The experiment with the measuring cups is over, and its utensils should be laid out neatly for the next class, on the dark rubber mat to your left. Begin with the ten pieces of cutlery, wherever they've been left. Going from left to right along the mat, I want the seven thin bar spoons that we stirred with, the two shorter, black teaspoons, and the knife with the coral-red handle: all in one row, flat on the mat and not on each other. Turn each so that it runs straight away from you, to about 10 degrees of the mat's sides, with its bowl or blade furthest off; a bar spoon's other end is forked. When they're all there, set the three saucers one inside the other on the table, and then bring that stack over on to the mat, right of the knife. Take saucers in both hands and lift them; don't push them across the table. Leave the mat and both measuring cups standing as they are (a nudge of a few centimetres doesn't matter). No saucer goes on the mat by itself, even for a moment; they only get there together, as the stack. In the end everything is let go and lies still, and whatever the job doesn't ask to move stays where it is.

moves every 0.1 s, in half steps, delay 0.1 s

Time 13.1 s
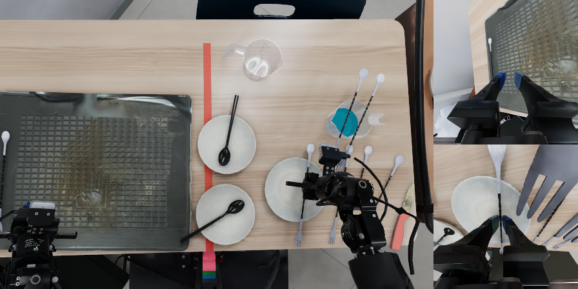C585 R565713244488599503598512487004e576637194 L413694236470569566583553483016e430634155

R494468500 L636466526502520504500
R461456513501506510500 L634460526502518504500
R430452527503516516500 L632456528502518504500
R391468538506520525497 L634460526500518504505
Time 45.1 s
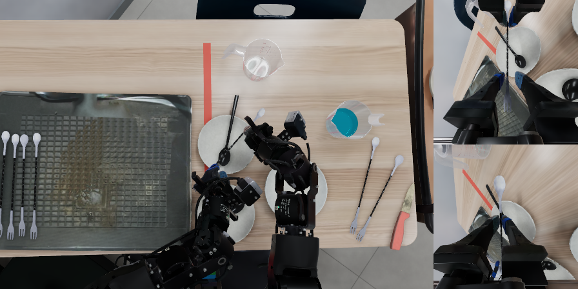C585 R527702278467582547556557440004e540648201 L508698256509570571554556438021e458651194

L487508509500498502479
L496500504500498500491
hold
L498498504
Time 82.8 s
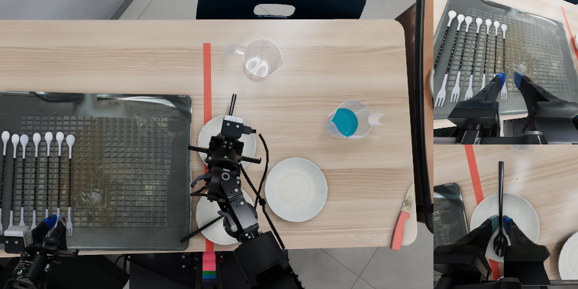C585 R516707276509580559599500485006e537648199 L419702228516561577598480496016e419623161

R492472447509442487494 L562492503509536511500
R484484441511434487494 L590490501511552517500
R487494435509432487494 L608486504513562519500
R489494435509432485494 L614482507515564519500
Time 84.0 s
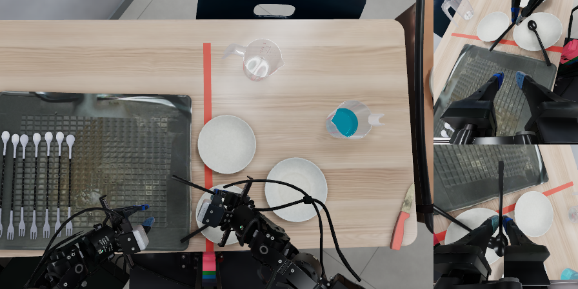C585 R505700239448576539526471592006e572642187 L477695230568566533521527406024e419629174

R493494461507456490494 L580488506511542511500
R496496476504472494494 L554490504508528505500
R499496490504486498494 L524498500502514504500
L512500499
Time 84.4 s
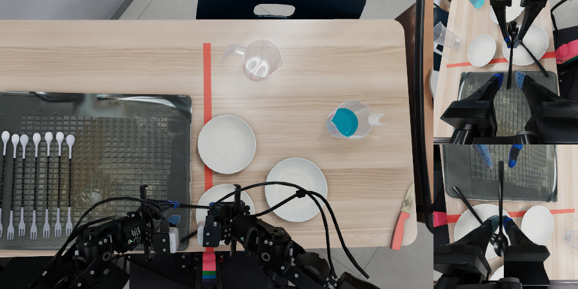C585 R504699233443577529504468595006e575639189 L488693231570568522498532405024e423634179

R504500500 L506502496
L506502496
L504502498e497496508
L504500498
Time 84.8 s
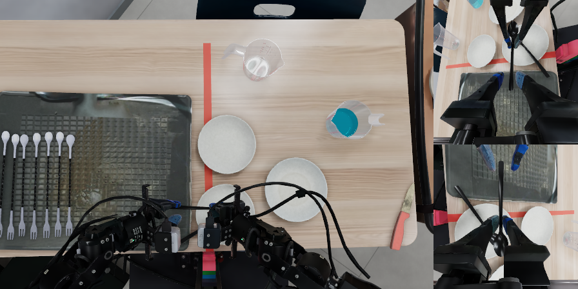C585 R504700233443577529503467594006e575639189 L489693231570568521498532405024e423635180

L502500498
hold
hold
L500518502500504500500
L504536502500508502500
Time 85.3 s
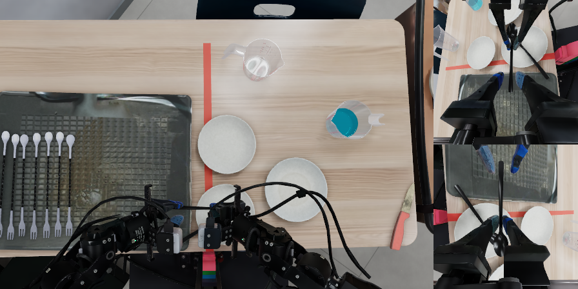C585 R504699233443577529503467594006e575639189 L489694231570568520496532405024e424635181

L510542507
L519538509
L514522507500500498475e509506519
L506506502500500500475e499496514
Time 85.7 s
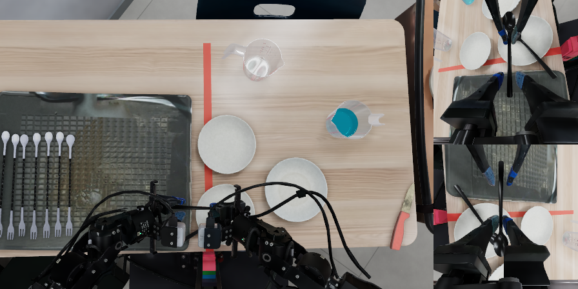C585 R504699233443577529503467594006e575639189 L491701232570569519494532405011e426638184

L502500498500502500488
L500500498500500500492
L500500498500500500492
L500500498500500500492
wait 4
R500500500500500500515
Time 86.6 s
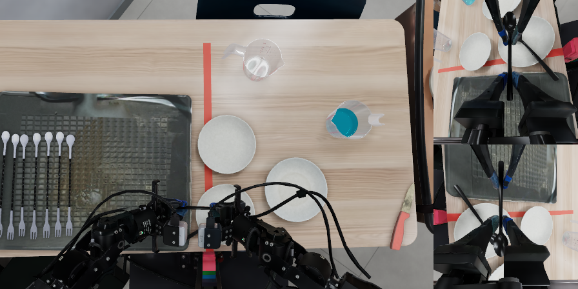C585 R504699233443577529503467594006e575639189 L491701233570569519494532406008e426638185

R500500500500500500515
R500500500500500500511
hold
hold
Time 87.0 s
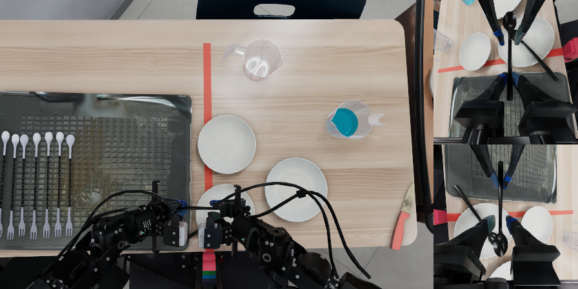C585 R504699233443577529503467594020e576638189 L491701232570569519494532406008e426638185

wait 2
R504484494
R509470489
R549470484494518500500 L486502501498492498492
R588478479490536497500 L474502502498482496492
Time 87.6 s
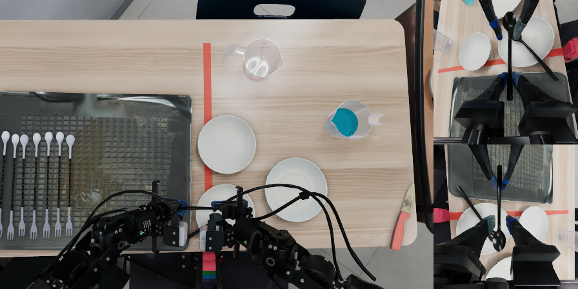C585 R510694232446577533511468594020e581633185 L490701233570568521498532405008e425636183

R620498481488550495500 L442506504494460494492
R626508481486556497500 L419508504493444489492e473470460
R634516484484558495506 L402512501491436489492e473468456
R634516484486558495506 L398512498489434489492
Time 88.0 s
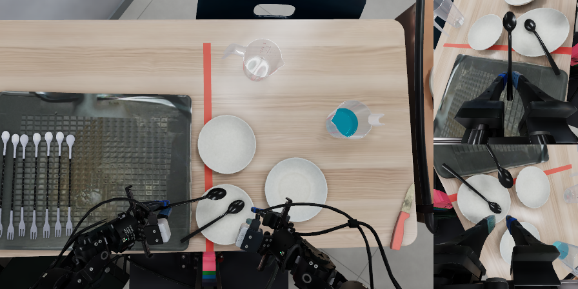C585 R533695230461581543542475587022e589624178 L477702233564564542532527409008e422633177

R633518486486558495505 L396514500491432487492
R638520484484558495500 L396512502491432487492
R639518486486560495500 L394514500491432489492
R642518485486560493500 L394512502491434489492
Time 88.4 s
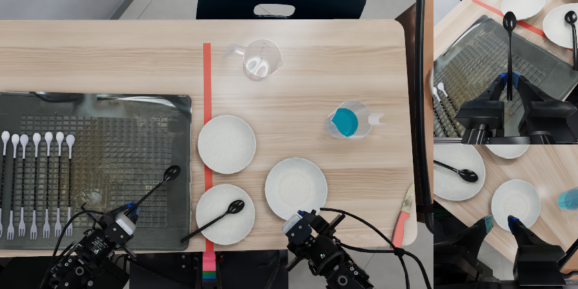C585 R560698228481586547575482564027e593613175 L457704233544563564574515435008e420629170

R640518484486558493500 L394512500491432489492
R639518486486558493505 L394510502493432489492
R641516487486560493506 L400514502493434487492
R639516486486560493500 L404516501493436487492
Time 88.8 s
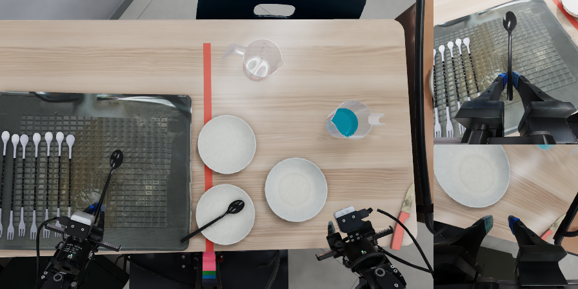C585 R588702225503591542594484528031e594609175 L436706234516564575597503476008e421629165

R640516484486560493500 L434530499494456494492
R637516486486560495500 L464544497496478498492
R627514492490558497500 L488540499498490498492
R621512493492556495500e479562506 L496528500
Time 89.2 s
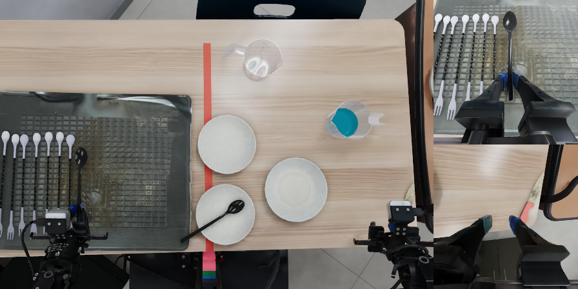C585 R619705221523594524597479487032e593614176 L426714233502567574600500498008e424633164

R587510492494542498500e481554511 L500514500500500500514
R555508494496528500500 L502506500500500500513
R524504498498514500500 L502498500502500500510e507504492
R508502501 L502494498e505502490
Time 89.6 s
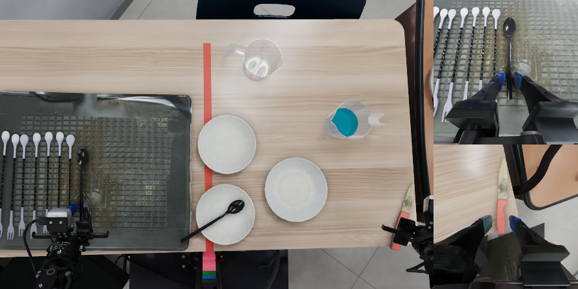C585 R629706221528594518593478471032e591620177 L426714234502566575600500497020e425633164

R498506498 L499468490
R496506498 L501446484
R496504496 L497442486
R496504496 L501448490
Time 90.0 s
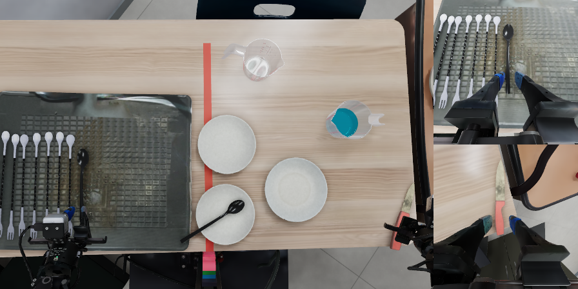C585 R629706221528594518593478471032e591621178 L426706231502566575600500498020e423629161

R498504496 L501472492
R498502498 L500490498
hold
hold
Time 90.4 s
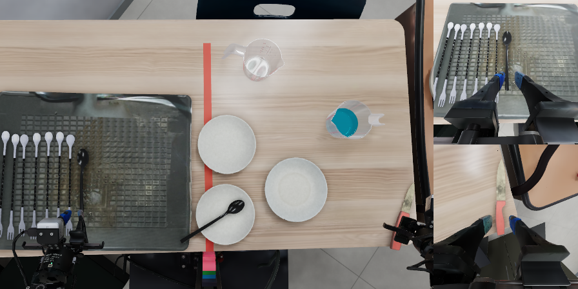C585 R629706221528594518593478471032e591621178 L426703230502566575600500498020e420625160

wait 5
L514500499496506502500
L532500498494510502500
L575500496492524505500
L607504490485536507500
L629500492484544505500
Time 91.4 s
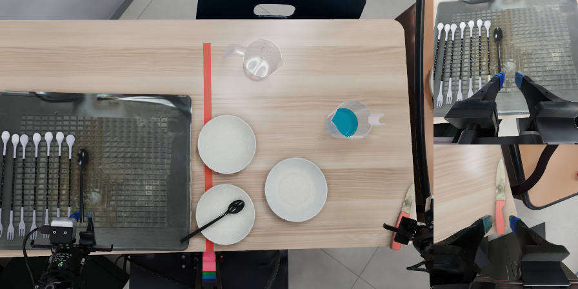C585 R629706221528594518593478471032e591621178 L438704228509573568599504483020e420625161

L633496494483546507500
L637496492483544507500
L639496494485544507500
L643496493484544505500
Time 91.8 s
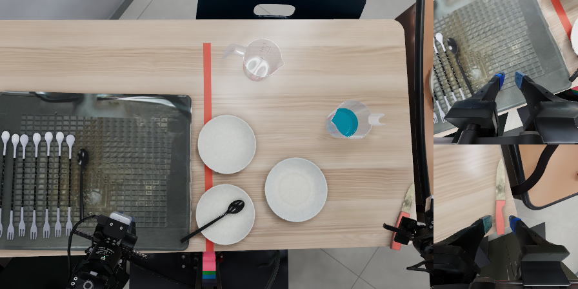C585 R629706221528594518593478471032e591621178 L466704226523584550586507449020e424633168

L641496493484544505500
L641494495483546507500
L641496493483546507500
L633496496486544505500e588558551
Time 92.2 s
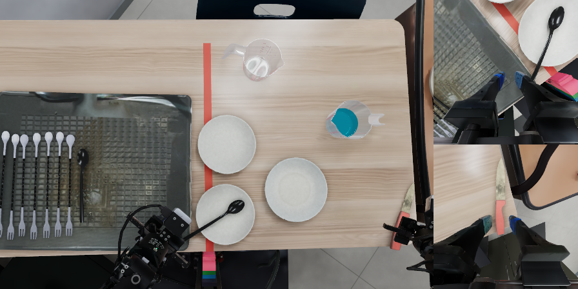C585 R629706221528594518593478471032e591621178 L490704224530590532569503427020e434643176

L621498491485542507500e592546551
L589498497490528505500
L558498500496520504500
L524502500498510504500
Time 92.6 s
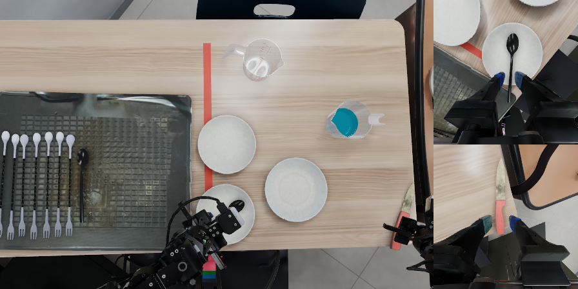C585 R629706221528594518593478471032e591621178 L508704223531593518552499415020e447650184

L510500499
L504500500
L504500500
L504500500
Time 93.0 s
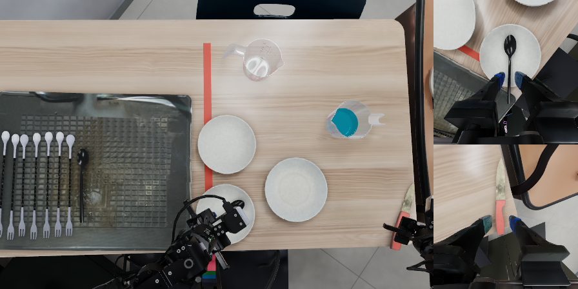C585 R629706221528594518593478471032e591621178 L509704223531594517551498414020e449651185

L504498500
L504498500
L504498500
hold
hold
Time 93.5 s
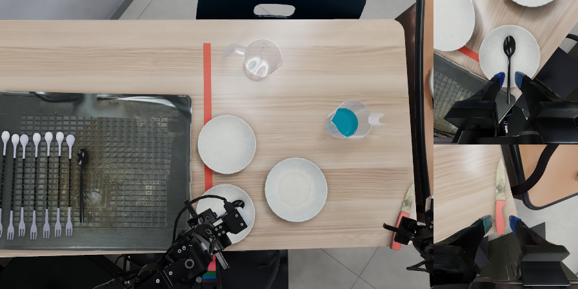C585 R629706221528594518593478471032e590622178 L509704223531594517551499414020e449651185

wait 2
R498520498500502500500 L500510500
R496540498500504500500 L500520500
R494550500 L500536500
R498548502 L500546500
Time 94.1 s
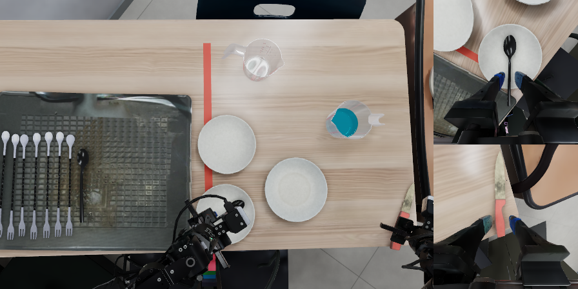C585 R628712220528594517592478469032e588625180 L510707223531593517550499414020e449651185

R504532502 L498542498
R500518502 L498532498
R500500500500500500500 L500500500
R500500500500500500500 L500500500
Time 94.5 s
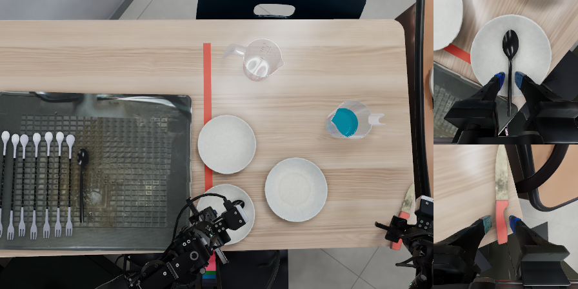C585 R629716220529594517592478467032e586629182 L509713223530594516550499414020e451651185

R494502500
R496502500 L496506500
hold
hold
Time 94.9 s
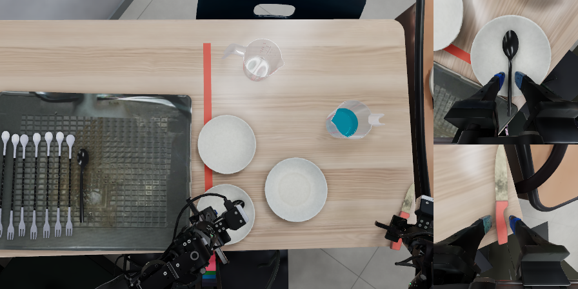C585 R629716220528594518592478468031e585629183 L510713223531594517550499414020e451651186

R496502504500498502496 L498504498
R494504506500496502500 L498508498
R498502504500496500489 L496506498500500498494
R498504506500498500491 L498502498500500498494
R498504504500498500475 L500500498500500500482
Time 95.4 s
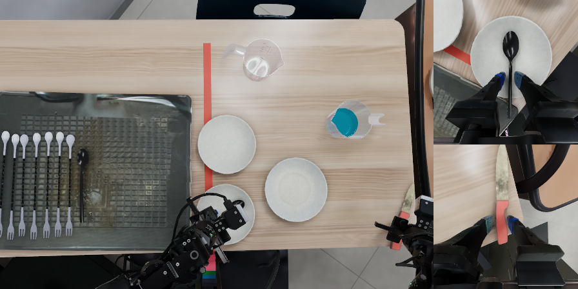C585 R629716220528594517593478469021e585629183 L510713223532593517550499413015e451651185

R496502506500498500479 L496502498500498502485
R496502504500498500481 L496502498500498500494
R496502502500500500481 L498502498500500500494
R496502502500500500481 L496502498498500502494
R498502502 L498488498
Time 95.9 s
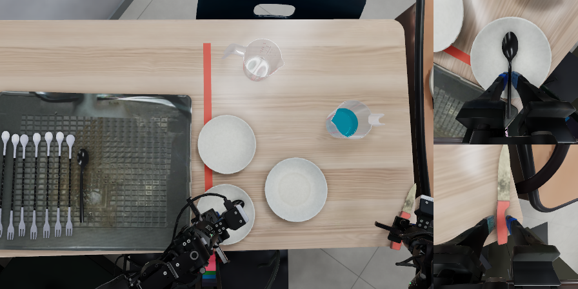C585 R629716220528594517592478469020e585629183 L510713223532593518550499414006e451651185

L498474500
R496502502 L500472502
R496502502 L502482504
L500486504
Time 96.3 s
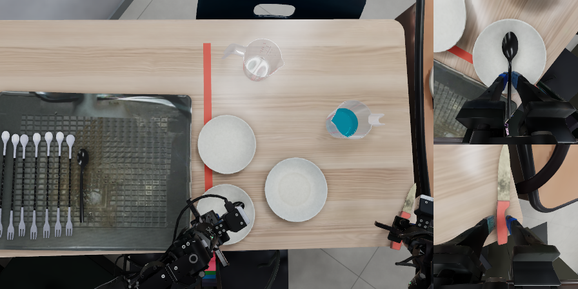C585 R629716220528594517592478469020e585630183 L510710223531593517549499413006e450651185

L498484504
L500482504
L500484504
L500484504
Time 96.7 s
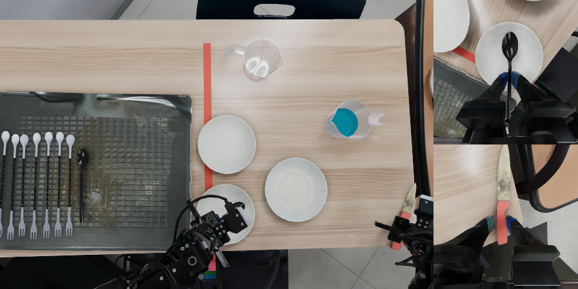C585 R629716220528594517592478469020e585630183 L510707222531593517549499413006e450651185

L500486504
L500490504
L498494504
L498498506
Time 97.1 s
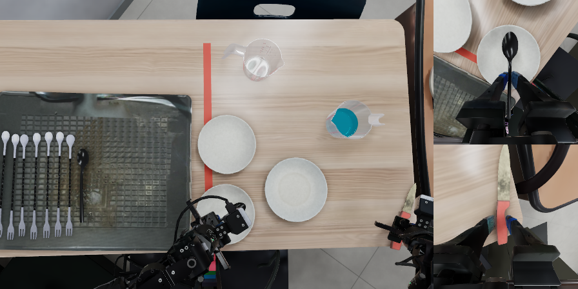C585 R629716220528594517592478469020e585629183 L510705222531593517549499413006e449651185

L500498504
L500498504
L500498504
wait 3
R498486502 L486500505502494498494
R498468502 L471500510502488498494
R471450512502500506490 L434504521502474500494
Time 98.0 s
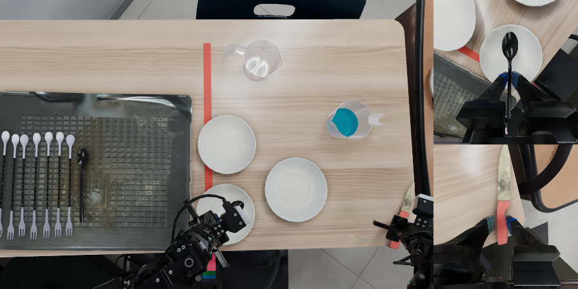C585 R625714221526595518593481468020e587627180 L505705224531593520556499417006e445650183

R452436524502502506490 L412504529502464498494
R414448544503502514490 L387504538504458498494
R392464550505502516490 L381502539506456498494
R386472552505504518490 L377502541506454500494
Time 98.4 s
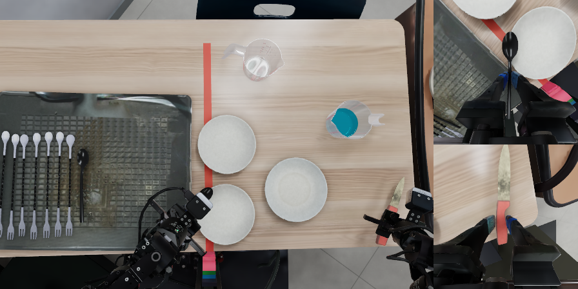C585 R609707227518597518593490464020e589623177 L486706231526592529576499435006e437646179

R388474552505504518490e486526499 L379504539504454498494
R388476556504506520490e477540506 L379504541506454498494
R379478561506506525490 L373506539504452500494
R385478562504506524490 L373506537504452500494e489490483
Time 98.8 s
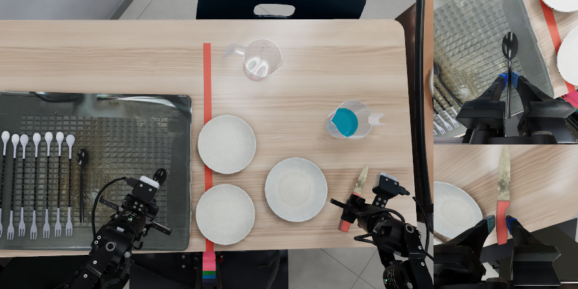C585 R585704236503598518591505459020e586629178 L463706239517590539593498463006e431642175

R387480562502506524490 L373504539504454502494e495496490
R387484560502508526490 L383510535504456500494
R389486562502508528490e447548542 L391514534504460498494
R393490564502510526490e438546548 L430528521502476500494
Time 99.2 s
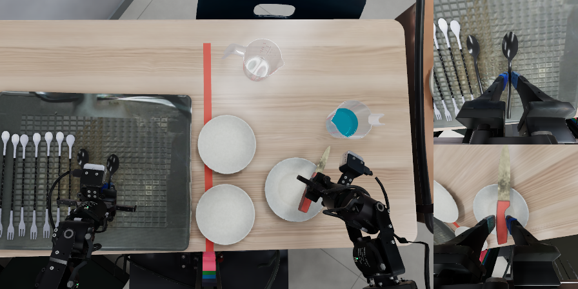C585 R560701248484597519587523456019e577637186 L440708245504590544600498494006e430641174

R396492570502514524490 L467536514502490502494
R402492575504512522490 L496536502
R402494577504512520490 L504528498
R406496577505512518490 L504514500500502500515
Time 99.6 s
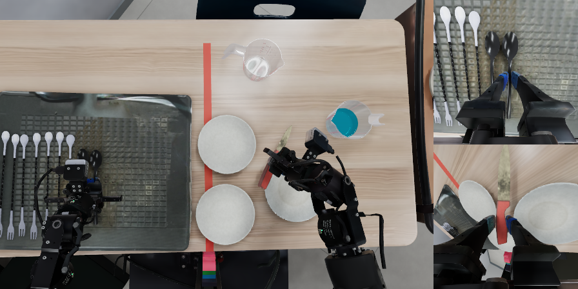C585 R537700262469592524577539449019e564643198 L435714247501589545600499500006e431642176

R406496581505512518490 L504506502502502500515
R412498578505512518490 L506498500502502500511
R416496574505512518490 L506496498
R448498554503510512490 L504468496
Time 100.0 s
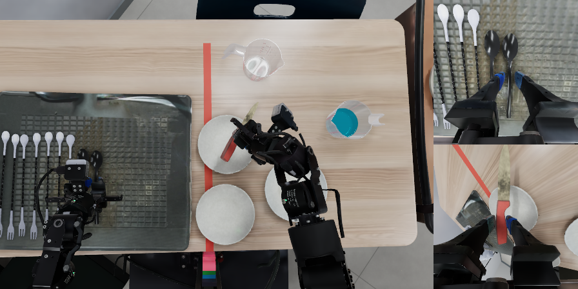C585 R515700279458585530566552446019e549642210 L435713247501589545600499499020e430641176

R471498536502508506490 L503444488
R497502518 L498438494
R505500508 L500446496
R512500505 L502472496
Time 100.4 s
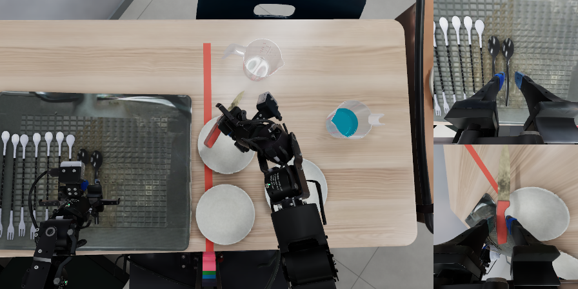C585 R511700281457585531564553444019e544640214 L435704246501589545600499499020e428639173

R512498505 L500490498
R510498505
R510498505
R510498505
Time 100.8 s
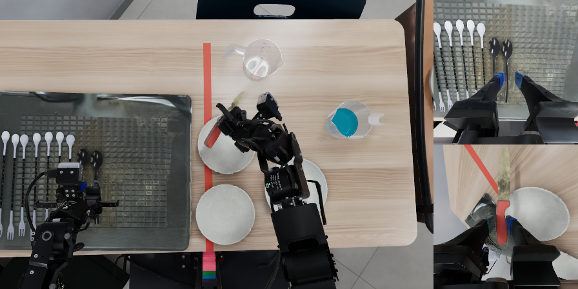C585 R511700282457585532564553444019e544640214 L435702246501589546600499499020e427638172

R506498502
R504500500
R504500500
R506502500
hold
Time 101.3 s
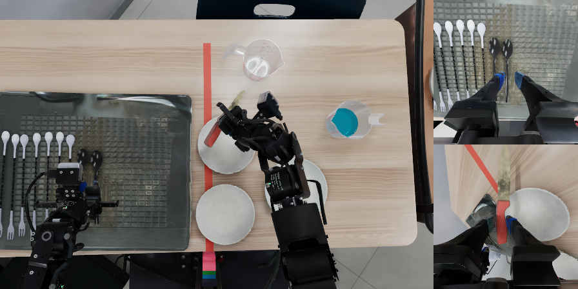C585 R512700282457585532563553444019e544640214 L435702245501589546600499499020e427638172

hold
hold
hold
L516498507504504504500
L533498513506508506500
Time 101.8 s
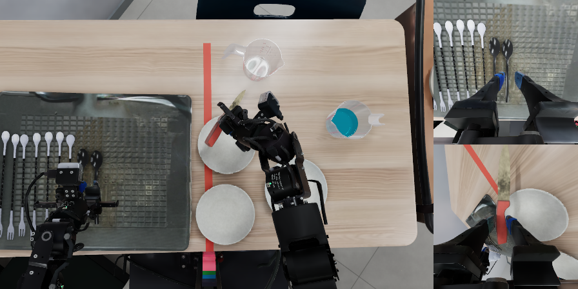C585 R512700282457585532563553444019e544640214 L435702246499589546600501499020e428639173

L579494522513522515500
L612490532520530522500
L642488533524538524508
L646486529524540526508
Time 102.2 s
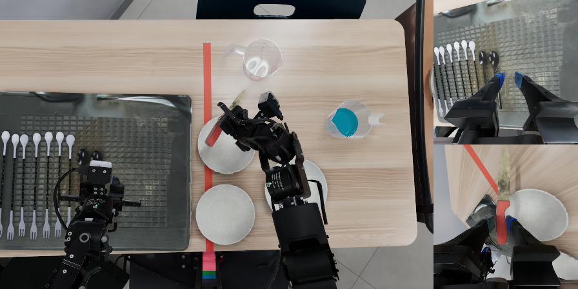C585 R512700282457585532563553444019e544640214 L452700251494581558596520482023e433643176

L651486521522542526509
L647484519524544528506
L643484523524544530508
L640484529524544532506
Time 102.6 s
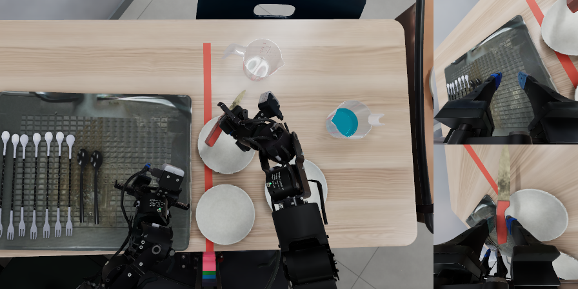C585 R512700282457585532563553444019e544640214 L480697256497569572580545461034e445649183

L631482540526542532505e579518544
L621482545526542532500e579510546
L586488535518530523500
L556490524513520515500
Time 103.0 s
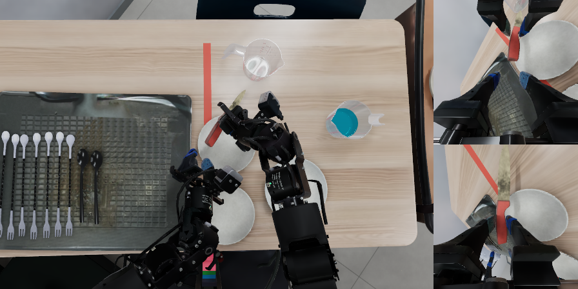C585 R512700282457585532563553444019e544640214 L503693265504555583556568452038e457652191

L529496512507510509500
L516498505502504502500
L510498501
L508496501
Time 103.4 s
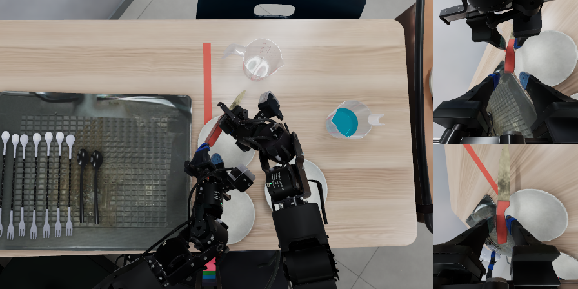C585 R512700282457585532563553444019e544640214 L504693266504554584554570452038e460652193

L508496501
L508496503
L506498500
L504498500
hold
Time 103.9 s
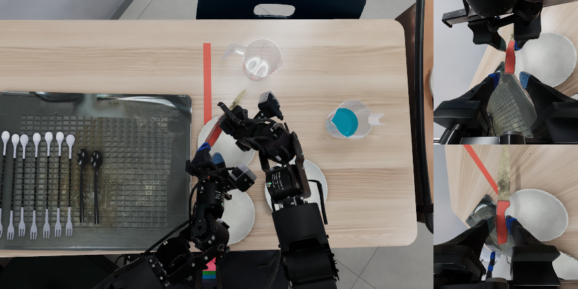C585 R512700282457585532563553444019e544640214 L505693266505554584553570452038e460651194

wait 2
L501506508500502502500
L501512516498502502500
L500520528494502504500
L499526536492504503500
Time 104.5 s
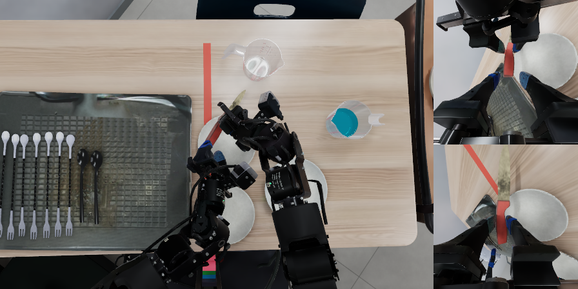C585 R512700282457585532563553444019e544640214 L506695269507556583551569449038e462651196

L495520536494502504500
L492518527
L495510514498498502461
L494504506498498500461e495496512
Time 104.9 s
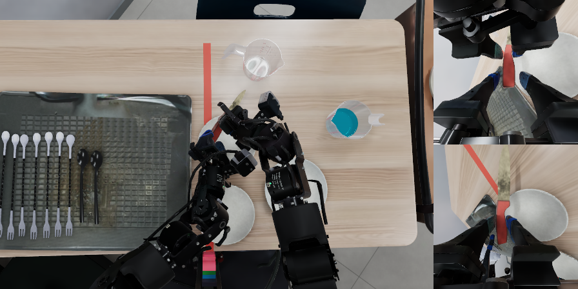C585 R512700282458585532563553444019e544640214 L506698274507558581549569446024e464650200

L496502502498498500476e493496508
L498500500500500500476
R496498500 L496500500500500500476
L496502500
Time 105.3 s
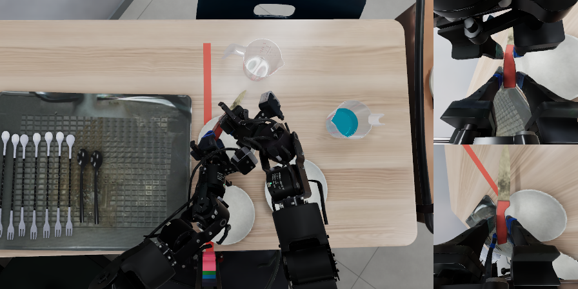C585 R513700282458585532563553444019e544640214 L506698274507558581549568446024e464649201

L494502500
L496502500
L496502500
hold
hold
R500502498500498500514
R500502498500498500513
R500500500500500500511
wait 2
